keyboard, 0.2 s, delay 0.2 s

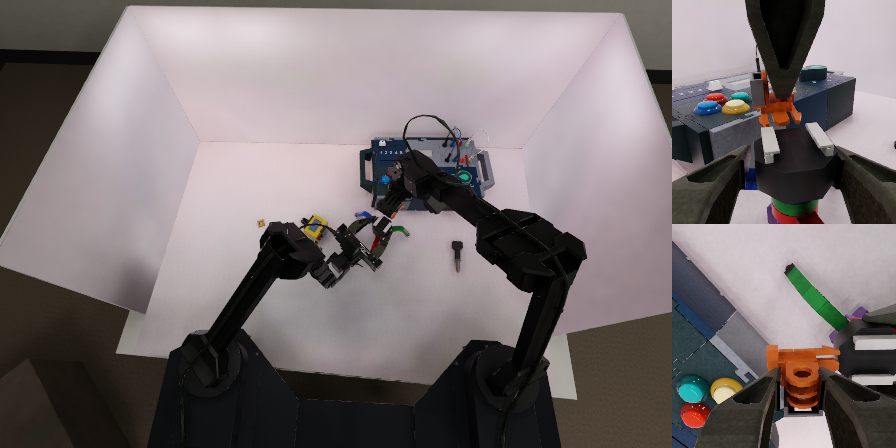R 153 792 417, 2 100 2, -62 2 -78, 22. L 118 836 371, 73 -3 68, 68 3 -73, 54. Camera 922, -1 91 42, 100 1 0

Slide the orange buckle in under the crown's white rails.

R> a1 x12 L> x14
